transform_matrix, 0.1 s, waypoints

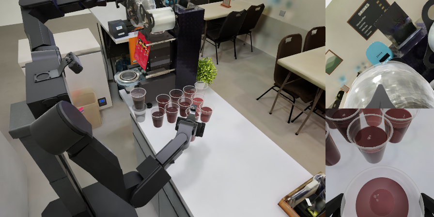R 532 -130 128, 57 51 -65, 67 -74 0, 87. L 474 389 624, 99 -16 1, -11 -70 -71, 0. Camera 69 -706 882, 35 66 -66, 89 -46 0
right matrix: 0.481 0.669 0.567 0.532 0.431 -0.743 0.512 -0.130 0.764 -0.002 -0.646 0.128; gripper: 0.087
left matrix: -0.114 -0.105 0.988 0.474 -0.698 -0.699 -0.155 0.389 0.707 -0.707 0.006 0.624; gripper: 0.000

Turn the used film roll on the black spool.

right matrix: 0.499 0.666 0.555 0.533 0.450 -0.746 0.490 -0.142 0.741 0.005 -0.672 0.113; gripper: 0.085
left matrix: -0.097 -0.113 0.989 0.484 -0.707 -0.691 -0.148 0.393 0.700 -0.714 -0.013 0.619
